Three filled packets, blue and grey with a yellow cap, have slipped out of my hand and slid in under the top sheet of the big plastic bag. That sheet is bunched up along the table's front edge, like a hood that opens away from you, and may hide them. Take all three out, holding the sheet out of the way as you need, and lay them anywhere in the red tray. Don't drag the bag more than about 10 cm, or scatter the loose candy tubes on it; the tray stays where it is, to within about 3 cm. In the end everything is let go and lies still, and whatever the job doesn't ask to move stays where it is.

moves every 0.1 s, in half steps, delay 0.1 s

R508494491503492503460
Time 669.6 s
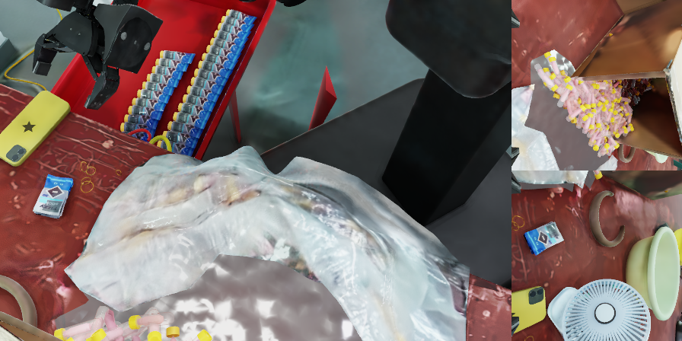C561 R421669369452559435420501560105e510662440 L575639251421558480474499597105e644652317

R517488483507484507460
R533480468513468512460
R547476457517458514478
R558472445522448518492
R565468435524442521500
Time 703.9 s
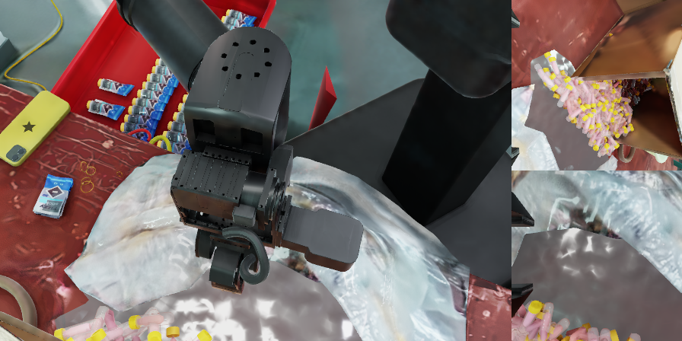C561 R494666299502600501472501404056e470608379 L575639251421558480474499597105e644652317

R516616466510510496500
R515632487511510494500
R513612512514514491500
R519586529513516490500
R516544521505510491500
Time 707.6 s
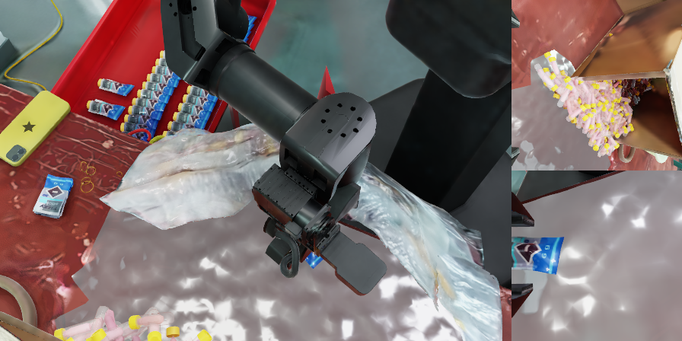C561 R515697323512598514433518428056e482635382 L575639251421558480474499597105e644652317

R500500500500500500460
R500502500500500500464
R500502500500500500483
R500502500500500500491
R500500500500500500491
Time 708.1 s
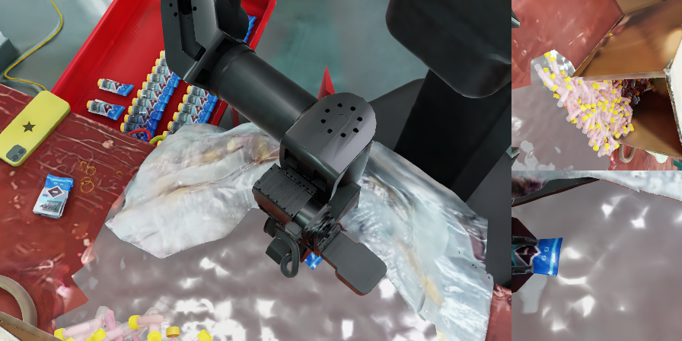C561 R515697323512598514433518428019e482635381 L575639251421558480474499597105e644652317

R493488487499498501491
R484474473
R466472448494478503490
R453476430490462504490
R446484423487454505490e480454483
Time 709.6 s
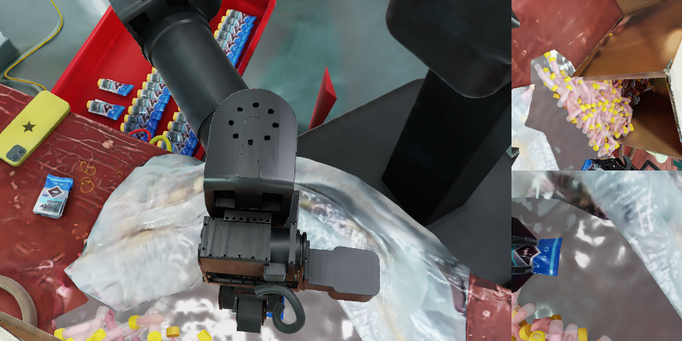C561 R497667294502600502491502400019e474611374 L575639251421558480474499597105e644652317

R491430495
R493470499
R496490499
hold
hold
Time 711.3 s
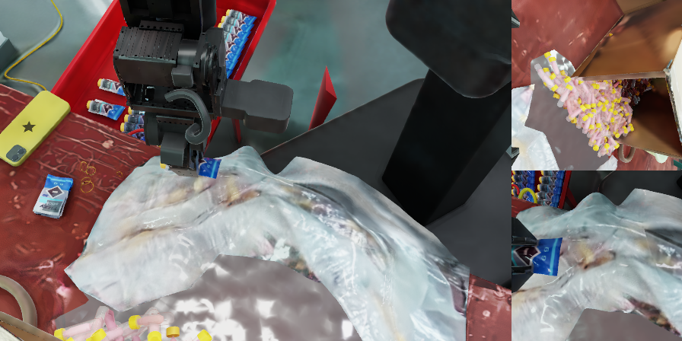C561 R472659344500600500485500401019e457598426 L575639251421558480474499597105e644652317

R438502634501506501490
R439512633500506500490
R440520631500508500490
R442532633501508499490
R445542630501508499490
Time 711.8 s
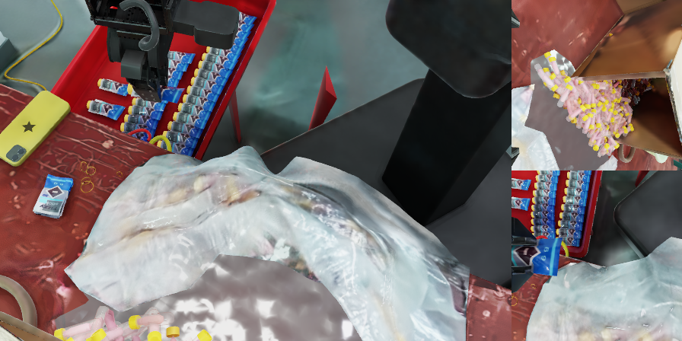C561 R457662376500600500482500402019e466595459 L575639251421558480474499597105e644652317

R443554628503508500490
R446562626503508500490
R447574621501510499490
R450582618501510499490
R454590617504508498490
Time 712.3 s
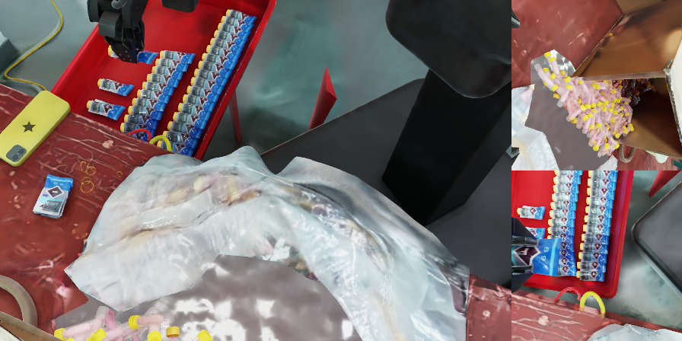C561 R443677405499600499476499403019e479594476 L575639251421558480474499597105e644652317

R457594614504508498490
R458596613503508497490
R457596614503508497490
R457596614504508498490
R457596611504506498490
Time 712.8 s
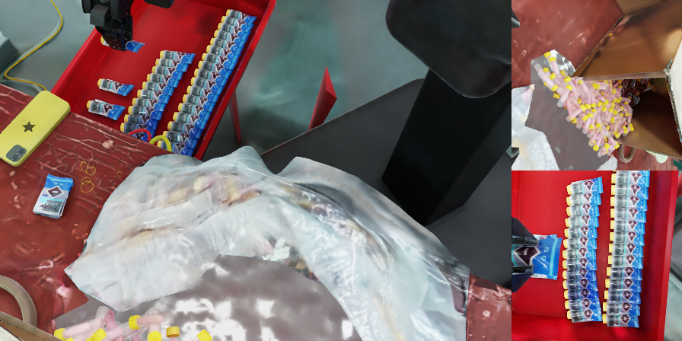C561 R431700431499600498471498404019e480597476 L575639251421558480474499597105e644652317

R460602608506506497490
R463606605506506497490
R475614581506504497490
R484620563506504497490
R498604534e480580445
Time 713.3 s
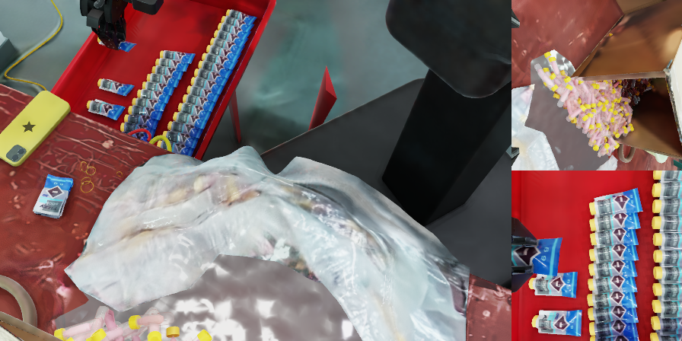C561 R421726450499600498467498406019e472606466 L575639251421558480474499597105e644652317

R506584523e495574456
R509564508
R507550504
R503526506
R504510504
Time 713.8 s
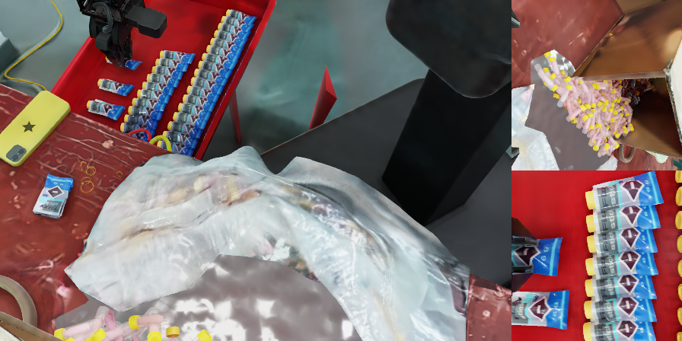C561 R422740452500600500466500406019e469619456 L575639251421558480474499597105e644652317

R504502504
R503502503
R502502504
hold
hold
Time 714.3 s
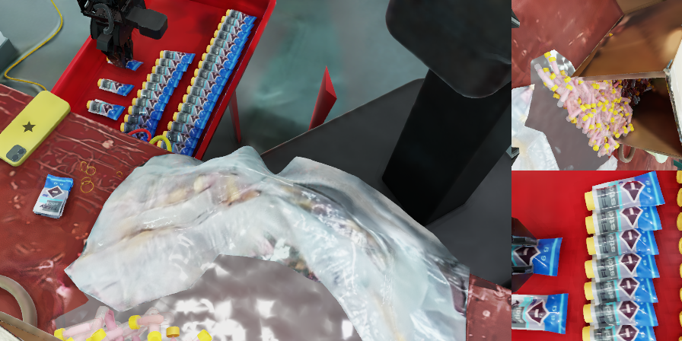C561 R422740453500600501466501406019e469620455 L575639251421558480474499597105e644652317

hold
hold
hold
R500500500500500500538
R500498500500500500538
R500498500500500500529
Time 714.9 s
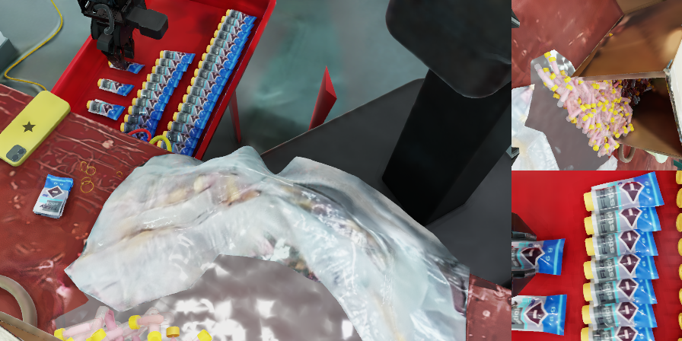C561 R422740453500600500467501406046e469620456 L575639251421558480474499597105e644652317

R500498500500500500510
R499478501
R499458501
R494420497
R494392492
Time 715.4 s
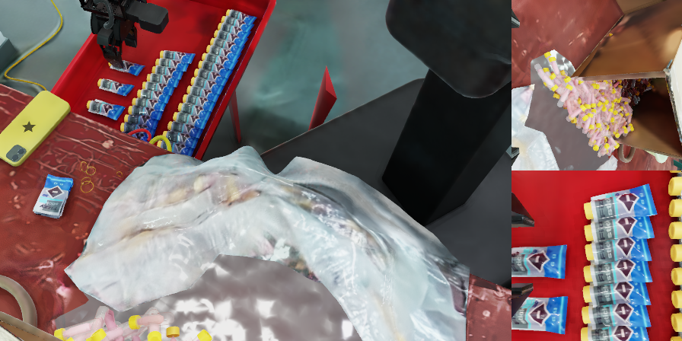C561 R423733454502600502467503406055e471613461 L575639251421558480474499597105e644652317

R491380489
R491384486496500504500
R493412487
R493438487
R496468490
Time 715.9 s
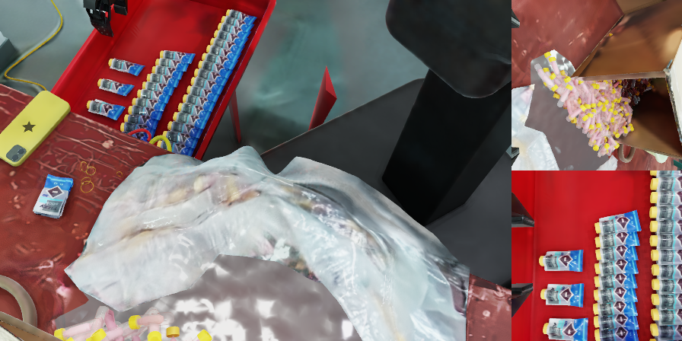C561 R423710454501600502467502406055e476600473 L575639251421558480474499597105e644652317

R496486493
R498496496
hold
hold
hold
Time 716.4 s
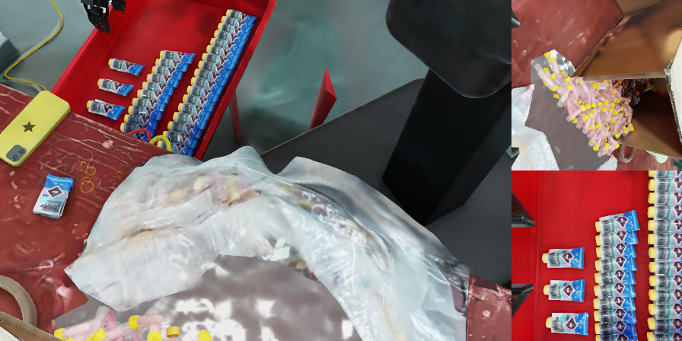C561 R422708453500600501467501406055e477599474 L575639251421558480474499597105e644652317

hold
hold
hold
hold
hold
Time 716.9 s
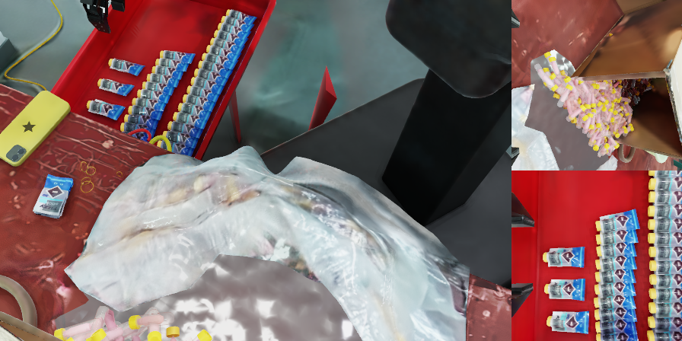C561 R422708453500600501467501406055e477599474 L575639251421558480474499597105e644652317

hold
hold
hold
hold
hold
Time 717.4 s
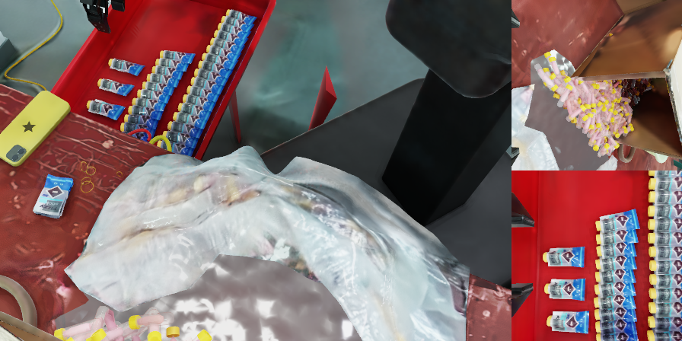C561 R422708453500600501467501406055e477599474 L575639251421558480474499597105e644652317

done
